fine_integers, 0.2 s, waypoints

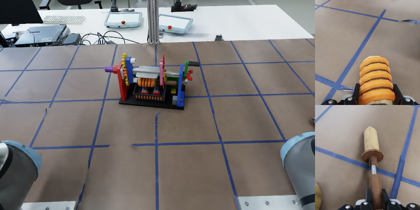R 258 -701 27, 57 25 -78, 39 -92 -1, 18. L 243 474 21, 28 -72 -64, -93 -37 0, 48. Camera -16 -11 612, 65 0 -76, -2 -100 -2
25767,-70068,2656,-27816,-5654,-9763,1783,24327,47353,2130,20478,-13952,9651,4767

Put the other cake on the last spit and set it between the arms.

25991,-70044,4657,-27817,-5666,-9747,49,24375,47351,3942,20494,-13950,9644,785
